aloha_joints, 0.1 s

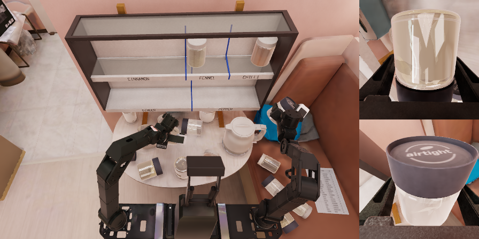R joints -13 85 -41 -30 -5 33, 396 -433 532, 89 -32 -33, -45 -77 -46, 85. L joints -39 105 -76 30 17 67, 340 111 441, 53 -4 -85, -82 21 -53, 85. Camera -173 23 1320, 57 1 -82, -1 -100 -3
[-0.685, 1.832, -1.330, 0.523, 0.305, 1.168, 0.85, -0.226, 1.490, -0.709, -0.518, -0.093, 0.575, 0.85]

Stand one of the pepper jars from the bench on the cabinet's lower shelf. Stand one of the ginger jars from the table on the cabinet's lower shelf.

[-0.705, 1.830, -1.356, 0.545, 0.369, 1.272, 0.45, -0.147, 1.436, -0.681, -0.568, -0.125, 0.516, 0.43]
